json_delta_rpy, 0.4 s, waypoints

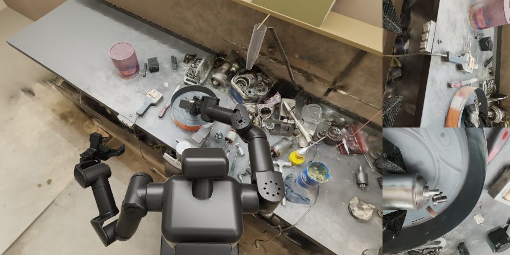R 684 45 40, 62 27 -73, 78 -24 58, 61. L 379 448 142, 76 -30 -58, -37 -93 -2, 95. Camera -191 18 1293, 49 2 -87, 1 -100 -2

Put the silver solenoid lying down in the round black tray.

{"right": {"position": {"x": 4.1, "y": -0.6, "z": -3.8}, "rotation": {"roll": 0.2, "pitch": -0.5, "yaw": -0.4}, "grip": 0.78}}
